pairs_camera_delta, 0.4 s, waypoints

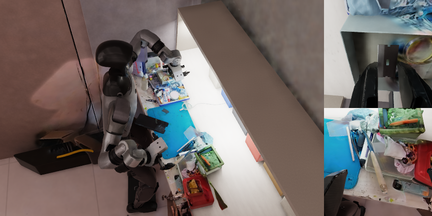R 23 191 1179, 72 7 69, 46 70 -55, 81. L 56 -185 1587, -6 38 92, -94 28 -18, 18. Camera 1196, 0 -62 -78

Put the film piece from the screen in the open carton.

R: position x=+0 y=+0 z=+0 rotation rx=-0.1 ry=+0.0 rz=+0.0 | L: position x=+1 y=+1 z=-1 rotation rx=-0.9 ry=+0.0 rz=+0.3 grip=-18
